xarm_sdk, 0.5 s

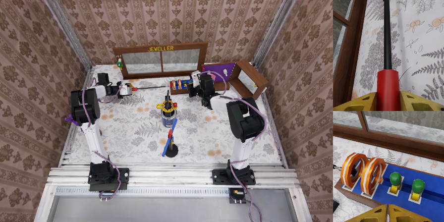R 488 -112 111, 76 44 -49, 46 -89 -9, 0. L 509 238 51, 41 -79 -45, -80 -7 -59, 19. Camera -172 -22 947, 50 4 -86, 2 -100 -4
right.set_servo_cartesian([487.5, -112.3, 111.3, -170.0, -60.4, 18.6])
right.set_gripper_position(0)
left.set_servo_cartesian([508.8, 237.8, 51.3, -127.4, -41.6, -125.6])
left.set_gripper_position(172)

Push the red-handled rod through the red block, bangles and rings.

right.set_servo_cartesian([517.9, -138.4, 97.2, -177.1, -36.5, 7.7])
left.set_servo_cartesian([507.5, 237.3, 51.2, -128.5, -42.5, -124.6])
left.set_gripper_position(0)
